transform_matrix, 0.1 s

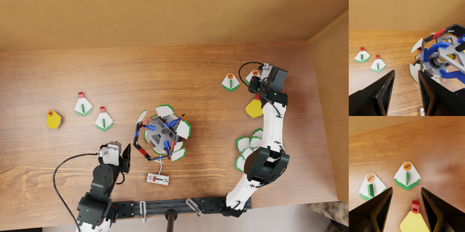R 537 -428 75, 48 -12 -87, -23 -97 0, 56. L 279 156 220, 78 -24 -58, -20 -97 13, 46. Camera 271 -28 1115, 12 -2 -99, -4 -100 1
right matrix: 0.845 -0.232 0.482 0.537 -0.201 -0.973 -0.116 -0.428 0.496 0.001 -0.868 0.075; gripper: 0.056
left matrix: 0.594 -0.201 0.779 0.279 -0.014 -0.971 -0.240 0.156 0.805 0.131 -0.579 0.220; gripper: 0.046

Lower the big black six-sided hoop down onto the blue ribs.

left matrix: 0.577 -0.196 0.792 0.255 0.023 -0.966 -0.256 0.120 0.816 0.166 -0.554 0.259; gripper: 0.042
